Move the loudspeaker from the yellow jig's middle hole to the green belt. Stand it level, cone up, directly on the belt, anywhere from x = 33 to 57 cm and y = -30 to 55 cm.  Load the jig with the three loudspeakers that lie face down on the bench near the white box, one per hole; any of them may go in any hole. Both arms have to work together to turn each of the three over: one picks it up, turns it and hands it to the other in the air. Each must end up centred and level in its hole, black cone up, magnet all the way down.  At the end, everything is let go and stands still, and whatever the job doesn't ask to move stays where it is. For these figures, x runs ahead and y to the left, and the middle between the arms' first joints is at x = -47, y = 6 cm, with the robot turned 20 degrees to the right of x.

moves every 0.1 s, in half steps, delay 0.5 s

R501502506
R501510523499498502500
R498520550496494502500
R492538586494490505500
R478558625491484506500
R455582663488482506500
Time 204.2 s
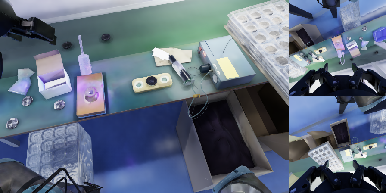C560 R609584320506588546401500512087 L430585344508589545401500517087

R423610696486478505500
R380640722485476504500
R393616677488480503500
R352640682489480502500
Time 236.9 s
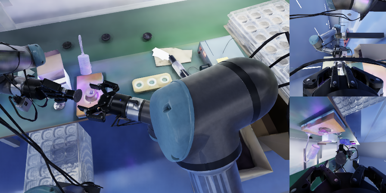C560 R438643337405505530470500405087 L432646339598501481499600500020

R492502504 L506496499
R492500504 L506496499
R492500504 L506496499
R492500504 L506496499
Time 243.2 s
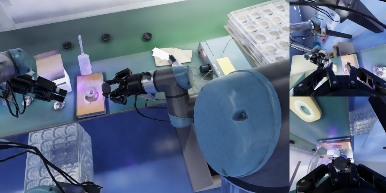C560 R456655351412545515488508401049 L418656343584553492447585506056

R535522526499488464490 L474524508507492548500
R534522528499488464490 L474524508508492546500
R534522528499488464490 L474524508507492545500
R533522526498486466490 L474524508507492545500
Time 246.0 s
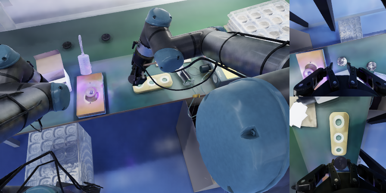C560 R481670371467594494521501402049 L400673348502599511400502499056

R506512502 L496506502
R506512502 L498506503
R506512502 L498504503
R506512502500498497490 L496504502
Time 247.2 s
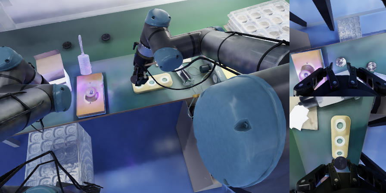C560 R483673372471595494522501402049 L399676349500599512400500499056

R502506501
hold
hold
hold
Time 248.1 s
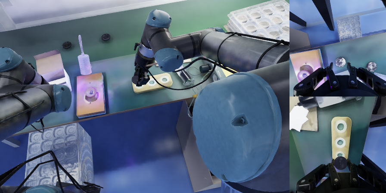C560 R484675373471596494522500403049 L398677349500599512400500499056

R506514502 L500504503500500500476
R508520503 L499504504500500500476
R508522506500502500490 L498506503
R508522506 L498504503502500501485
R506520505 L498504503
R505518504 L498506503
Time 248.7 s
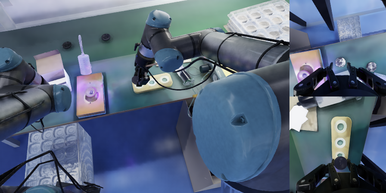C560 R485675373471596494522500403049 L398677349500599512400500499056

R503518502 L498508503
R503516502 L498508503
R506512502 L496510505
R506510502 L496512505
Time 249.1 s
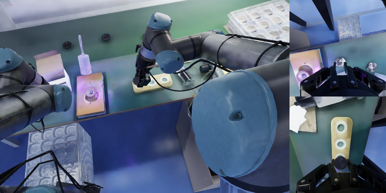C560 R486678373471596494522500402049 L398677349500599512400500499032

R509506502 L496512505
R506504502500500493490 L498510503
R504504501502500487490 L498510503
R502504501503500482490 L498510503
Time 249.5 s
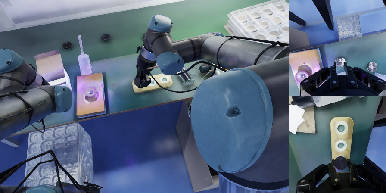C560 R486680374471596494522500402049 L398678349500599512400500499032

R500504500504500481490 L498508503
R500504500505500479490 L499508502
R500504500505500479490 L499508502
R500504500504500478490 L499508502
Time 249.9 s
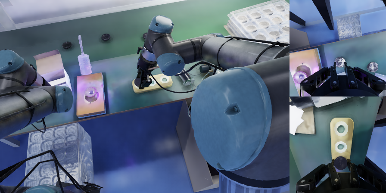C560 R487681374472596494522500402049 L398679350500599512400500499032

R500504500504500478490 L499508502
R500504500504500481490 L499508502
R500504500504500481490 L499508502
R500504500504500481490 L500508500
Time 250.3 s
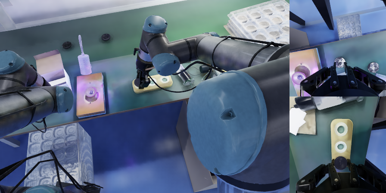C560 R487681374479598495522500402049 L397681350500599512400500499032

R500502500504500481490 L500508500
R500502500505500479490 L500508500
R500502500504500481490 L500506500
R500502500502500487490 L500506500
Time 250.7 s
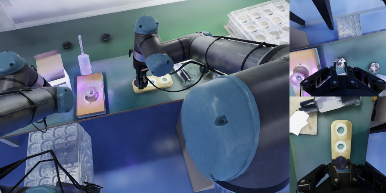C560 R487682374487599497522500402049 L397681350500599512400500499032

R500502500502500491490 L500504500
hold
hold
hold
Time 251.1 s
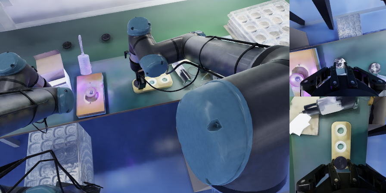C560 R487682374495600499522500402049 L397682351500599512400500499032

hold
hold
hold
hold
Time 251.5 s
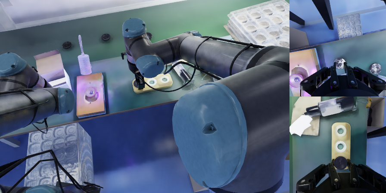C560 R487682374499600500521500402049 L397683350500599512400500499032

hold
R500500500500500500538 L500500500500500500468
R500500500500500500538 L498500499500500500468
R500500500500500500538 L498500499500500500468
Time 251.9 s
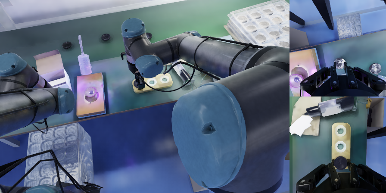C560 R487682374500600500521500402049 L397683350500599512400500499032

R500500500500500500538 L500500500
R498488499500500500534 L500492500500500500478
R497476498500500500517 L501484498500500500480
R494464495500502503500 L504476495500500500480
R489454492501502506500 L505470496500500500480
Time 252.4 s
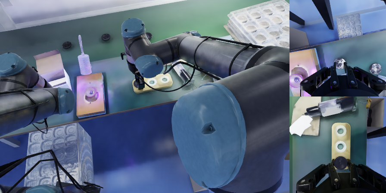C560 R487682374500600500521500402051 L397683350500599512400500499027

R485452489501502508500 L508468496
R480456483502504514500 L511468495498500496490
R477460478501504518500 L514468495497500490490
R473464475500504520500 L514468495498502486490
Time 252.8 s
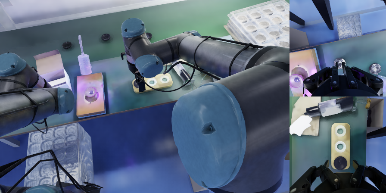C560 R487682373500600499521499402087 L397683350500599512400500499020

R470468473501506523500 L516468495497502480490
R468472472502506524500 L516470495498504479490
R468474469501508526500 L519470494498504476490
R466476468503508527500 L521470495497504473490
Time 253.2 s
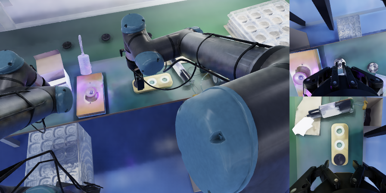C560 R485677372497600500520500402087 L398679349500599512400500499020

R466478468503508530500 L522470494496504472490
R466478468503508530500 L524472495497504470490
R466478468502508531500 L524472495495506469490
R466478468502508534500 L524474495496506468490
